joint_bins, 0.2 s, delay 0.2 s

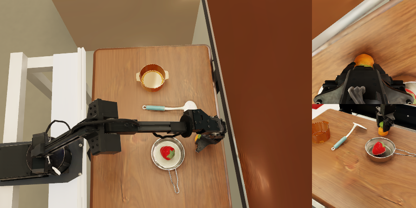R joints 2 42 -19 3 69 32, 426 15 34, -1 0 -100, -54 -84 1, 32. Camera 277 -122 829, 3 30 -95, 100 -10 0

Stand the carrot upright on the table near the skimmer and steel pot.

128 120 128 128 136 129 2
